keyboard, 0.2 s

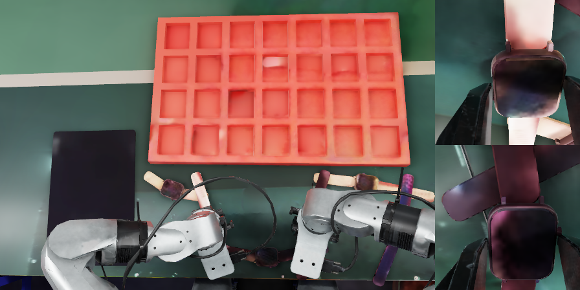R 97 812 23, -4 98 -19, -96 2 27, 35. L -90 815 46, -4 99 14, -95 0 -31, 35. Camera 845, -9 97 24, 100 9 0

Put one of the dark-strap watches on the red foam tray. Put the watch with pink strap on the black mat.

R> r12 x35 L> r9 x35
